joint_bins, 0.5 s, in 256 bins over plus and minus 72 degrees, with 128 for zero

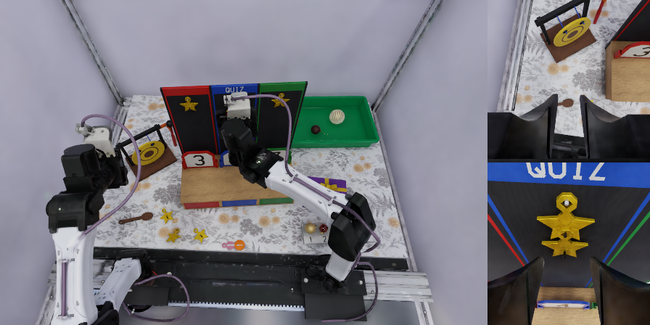R joints 51 101 89 -1 44 6, 407 19 323, 98 11 -14, 12 -99 4, 58. L joints 6 49 71 -58 -1 -1, 226 338 304, 81 12 -58, 14 -99 -1, 28. Camera -148 -20 999, 51 1 -86, 4 -100 1

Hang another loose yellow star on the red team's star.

128 128 128 128 128 128 176 128 128 128 128 128 128 85
